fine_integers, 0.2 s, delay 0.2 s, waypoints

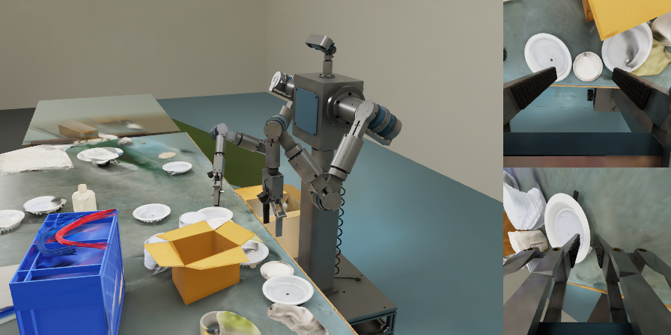R 453 -148 49, 25 52 -82, -35 -74 -58, 25. L 409 413 177, -1 0 -100, 3 -100 0, 92. Camera 942 1680 908, -32 -88 -34, -94 34 0
45283,-14785,4924,-24778,5522,-1794,2534,40871,41284,17734,-31387,-504,148,9228

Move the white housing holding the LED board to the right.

45415,-14600,4516,-24737,5467,-1794,2682,40855,41283,17717,-31395,-495,148,9228
